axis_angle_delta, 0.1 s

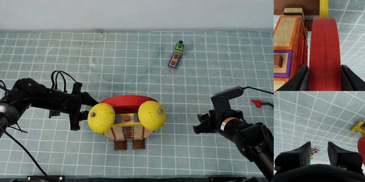R 221 -214 143, 50 19 -84, -33 94 2, 32. L 235 127 144, 3 -71 -70, 100 5 0, 31. Camera -7 -3 852, 40 0 -92, 1 -100 0

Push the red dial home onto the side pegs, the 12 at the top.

right position: 0.4 0.1 0.9; rotation: 0.18 -0.96 0.23 2.1; gripper: 3.4
left position: -0.5 0.1 -0.1; rotation: -0.51 -0.84 -0.15 0.4; gripper: 0.0
